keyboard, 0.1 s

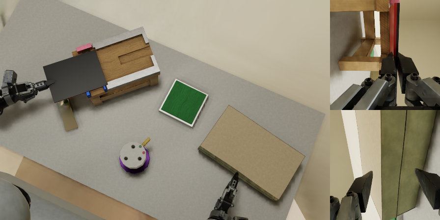R 205 1283 104, 39 42 82, -18 91 -38, 59. L -345 1239 397, 94 3 35, 3 -100 1, 5. Camera 1380, 0 97 24, 100 0 0

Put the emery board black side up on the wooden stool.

L> d4 w1 x5
